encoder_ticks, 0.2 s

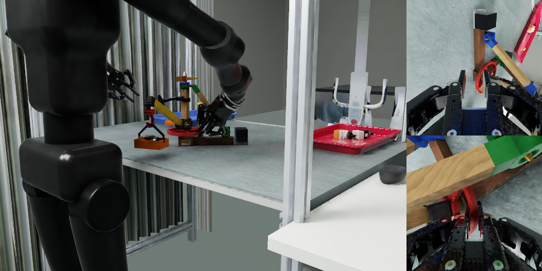R joints -56 -17 86 -48 -34 -6 52, 429 -40 47, -10 70 -71, 9 -70 -71, 14. L joints -35 64 -61 -91 55 12 -30, 399 279 154, 43 -64 -63, 44 -46 77, 28. Camera -503 -952 289, 71 68 -19, 69 -72 -1
1407,1856,3031,1500,1656,1982,2638,14,1652,2775,1354,1016,2679,2189,1712,28

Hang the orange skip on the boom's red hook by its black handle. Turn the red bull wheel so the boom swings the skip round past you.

1414,1839,3028,1462,1652,2009,2609,8,1669,2831,1371,993,2720,2188,1740,28
